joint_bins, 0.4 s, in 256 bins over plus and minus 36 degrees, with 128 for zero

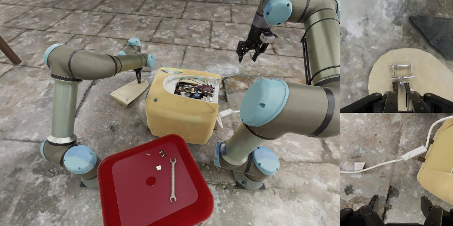R joints 76 -97 86 -79 -90 -23, 451 -377 399, -1 0 -100, -17 99 0, 70. L joints 67 -51 78 -113 -90 -125, 692 256 43, -7 4 -100, -97 -23 6, 12. Camera -271 1 888, 61 1 -79, 1 -100 -1

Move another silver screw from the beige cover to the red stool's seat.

128 128 128 128 128 128 204 128 128 128 127 128 128 35
